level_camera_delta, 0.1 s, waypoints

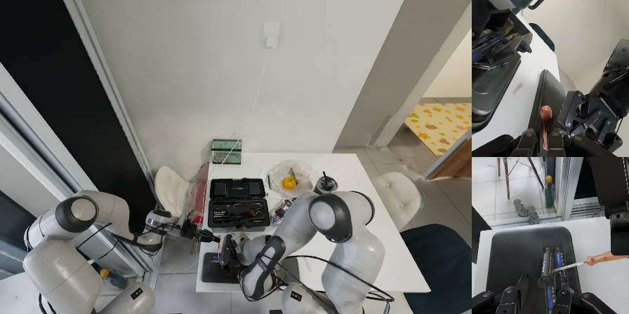R -47 1090 349, -56 82 9, 15 0 99, 36. L -72 1052 438, 96 16 -24, -3 -77 -64, 10. Camera 1146, 1 73 69, 100 -2 0

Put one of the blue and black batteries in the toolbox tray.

R494509506500502500501 L500500500500500500490
